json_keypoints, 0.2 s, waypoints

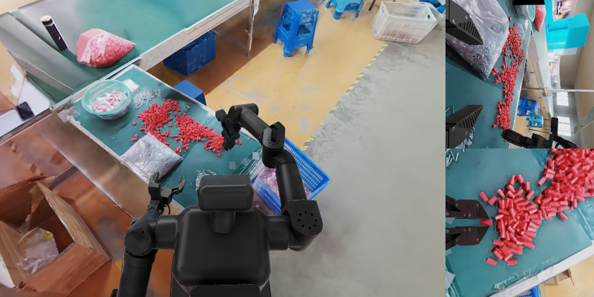R 567 -44 40, 11 6 -99, 45 -90 0, 11. L 375 243 113, 95 -11 -28, -12 -99 -2, 108. Camera -198 11 1196, 55 -2 -84, -1 -100 1
{"right": {"points": [553.8, -50.4, 159.3, 560.0, -29.6, 40.3, 573.8, -57.5, 40.2]}, "left": {"points": [260.4, 256.6, 147.0, 367.1, 180.0, 112.1, 382.5, 306.8, 114.5]}}

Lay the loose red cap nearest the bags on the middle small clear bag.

{"right": {"points": [544.1, -68.3, 167.3, 551.6, -50.3, 48.2, 562.7, -72.6, 48.1]}}
